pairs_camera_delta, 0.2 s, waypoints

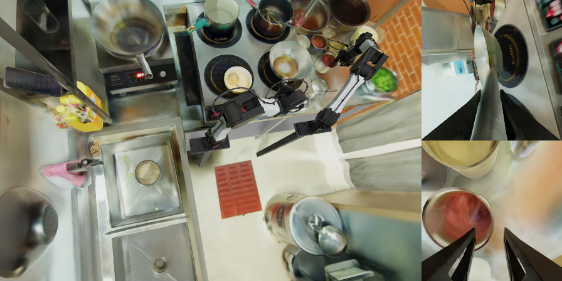R 845 -515 1339, -1 3 100, 91 42 0, 47. L 376 -276 1023, 28 -73 62, -22 58 78, 31. Camera 1382, 10 -23 -97

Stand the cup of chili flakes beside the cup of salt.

R: position x=+3 y=-4 z=+30 rotation rx=+0.6 ry=+0.3 rz=+0.3 grip=+1 | L: position x=-5 y=+2 z=+25 rotation rx=+0.2 ry=-0.5 rz=+0.6 grip=-31
